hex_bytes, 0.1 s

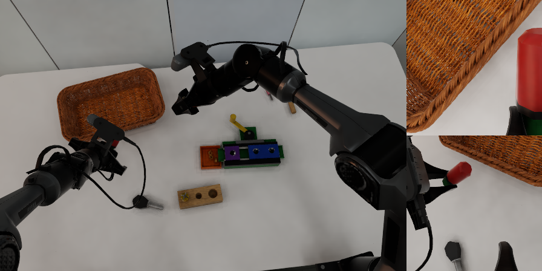R -43 618 334, -63 78 1, 56 45 70, 47. L -249 756 268, 2 88 48, 86 23 -46, 19. Camera 846, 0 92 38, 100 0 0

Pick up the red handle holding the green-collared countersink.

8277EA7F581481E7DA85F9558307B881599891AFFF
